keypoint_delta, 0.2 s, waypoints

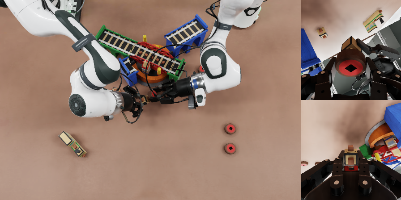R -49 903 313, 51 80 32, -34 -15 93, 32. L -1 880 330, -91 39 -9, -12 -46 -88, 52. Camera 1059, -1 94 33, 100 1 0

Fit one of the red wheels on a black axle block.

R503499501488497529509506471 L500499499505521536496484465
